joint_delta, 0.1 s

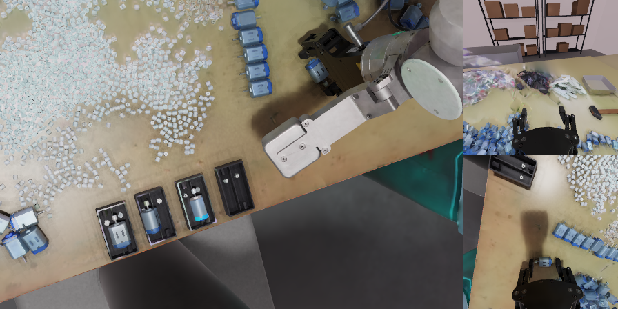R joints 103 50 -138 -119 20 35 40, 290 -227 25, 1 0 -100, 93 37 1, 46. L joints -11 16 -1 -116 -18 52 0, 570 232 254, 96 -13 -26, -14 -99 -1, 70. Camera 346 94 694, -16 -26 -95, -27 -91 30

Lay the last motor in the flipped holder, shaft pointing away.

R455514534509473507515484
